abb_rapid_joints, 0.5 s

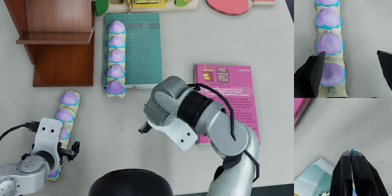R joints -116 -39 101 19 -45 -74 32, 308 -86 90, 19 -13 -97, -67 70 -23, 3. L joints -17 60 0 -36 -102 61 44, 272 157 69, 65 -22 -73, -27 -96 4, 65. Camera 17 -2 854, 42 -5 -91, -3 -100 5
T_ROB_R: MoveAbsJ [-115.9,-38.7,100.8,18.8,-45.4,-74.0,31.5], vmax, fine, tool0;
T_ROB_R: g_MoveTo 3.3;
T_ROB_L: MoveAbsJ [-17.2,59.8,0.2,-35.6,-101.8,61.1,44.3], vmax, fine, tool0;
T_ROB_L: g_MoveTo 65.0;

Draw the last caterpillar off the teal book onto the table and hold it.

T_ROB_R: MoveAbsJ [-117.9,-38.2,102.0,16.1,-51.9,-74.8,25.0], vmax, fine, tool0;
T_ROB_R: g_MoveTo 0.0;
T_ROB_L: MoveAbsJ [-44.6,44.8,-19.4,-15.4,-104.6,59.3,61.7], vmax, fine, tool0;
T_ROB_L: g_MoveTo 65.7;
